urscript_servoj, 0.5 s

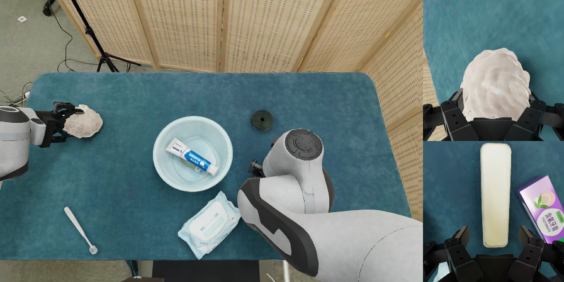R joints 8 1 2 -152 0 153 -8, 414 -174 94, 0 0 -100, -44 -90 0, 70. L joints 37 35 -8 -111 -54 141 149, 595 486 54, 41 -43 -81, -75 35 -56, 74. Camera 240 -12 856, 36 2 -93, 6 -100 0
servoj([0.1427, 0.0192, 0.0360, -2.6596, 0.0016, 2.6736, -0.1482]) # right
rq_move(45) # right
servoj([0.6378, 0.6051, -0.1393, -1.9351, -0.9366, 2.4629, 2.5940]) # left
rq_move(34) # left

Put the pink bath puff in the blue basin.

rq_move(44) # right
servoj([0.6522, 0.5447, -0.1500, -1.9348, -0.8581, 2.4290, 2.4989]) # left
rq_move(155) # left
